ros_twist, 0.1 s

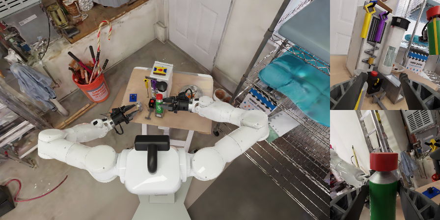R 388 -9 237, 11 99 -4, 90 -11 -42, 39. L 401 152 118, 56 -83 -4, -78 -55 29, 54. Camera -152 -43 1199, 45 0 -89, 2 -100 0

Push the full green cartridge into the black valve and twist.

right_twist: {linear: {x: 0.000, y: 0.000, z: 0.000}, angular: {x: 0.00, y: 0.00, z: 0.00}}
right_gripper: {position: 0.000}
left_twist: {linear: {x: -0.089, y: -0.184, z: 0.151}, angular: {x: -0.85, y: 0.10, z: -0.80}}
left_gripper: {position: 0.055}
